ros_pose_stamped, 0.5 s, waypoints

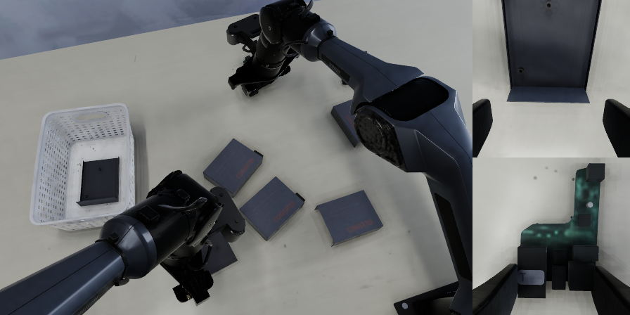R 541 -153 21, 25 8 -97, 30 -96 -1, 56. L 197 82 49, -4 14 -99, -97 -26 0, 85. Camera 66 21 620, 45 -12 -88, -25 -97 0
right_pose: {position: {x: 0.5411, y: -0.1529, z: 0.0207}, orientation: {x: -0.980, y: -0.148, z: -0.130, w: 0.022}}
right_gripper: {position: 0.0558}
left_pose: {position: {x: 0.1975, y: 0.0824, z: 0.0487}, orientation: {x: -0.791, y: 0.608, z: 0.059, w: 0.043}}
left_gripper: {position: 0.0851}

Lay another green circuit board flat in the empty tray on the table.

right_pose: {position: {x: 0.5319, y: -0.1715, z: 0.0526}, orientation: {x: -0.977, y: -0.165, z: -0.137, w: 0.012}}
right_gripper: {position: 0.0454}
left_pose: {position: {x: 0.1952, y: 0.0925, z: 0.0817}, orientation: {x: -0.816, y: 0.560, z: -0.126, w: 0.072}}
left_gripper: {position: 0.0857}
